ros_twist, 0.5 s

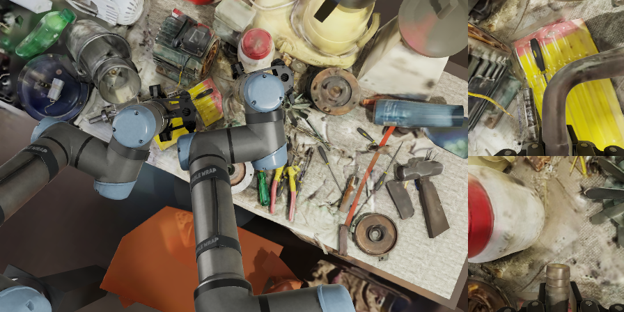R 722 51 60, 21 25 -95, -64 -70 -32, 26. L 593 190 74, 34 7 -94, -77 -56 -32, 24. Camera 391 -88 1278, 14 7 -99, 43 -90 0

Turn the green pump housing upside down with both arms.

right_twist: {linear: {x: -0.001, y: -0.008, z: 0.058}, angular: {x: 0.08, y: -0.04, z: 0.04}}
right_gripper: {position: 0.000}
left_twist: {linear: {x: -0.002, y: -0.009, z: 0.058}, angular: {x: 0.07, y: -0.07, z: 0.04}}
left_gripper: {position: 0.000}
